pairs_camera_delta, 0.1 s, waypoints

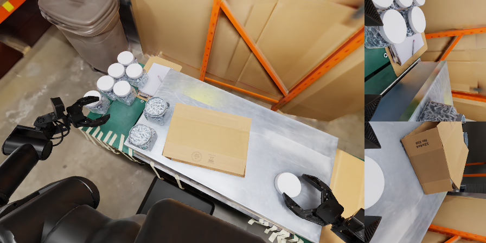R 409 229 658, -54 -55 64, 80 -56 20, 102. L -354 -73 811, 73 -37 57, 59 76 -26, 103. Camera 914, 0 -33 -94

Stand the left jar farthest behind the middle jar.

R: position x=+12 y=+5 z=-42 rotation rx=-0.5 ry=-0.1 rz=-0.3 grip=+1 | L: position x=-40 y=+9 z=+20 rotation rx=-0.2 ry=-4.1 rz=-12.9 grip=+1
